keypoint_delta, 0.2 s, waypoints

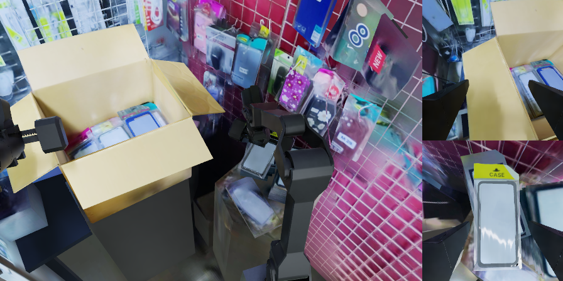R 166 737 602, 23 90 36, 88 -3 -48, 85. L -375 458 397, -26 56 79, 95 2 30, 86. Camera 795, 1 77 64, 100 -1 0

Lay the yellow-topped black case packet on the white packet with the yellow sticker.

R501505500496501501504501498 L500500500500500500500500500
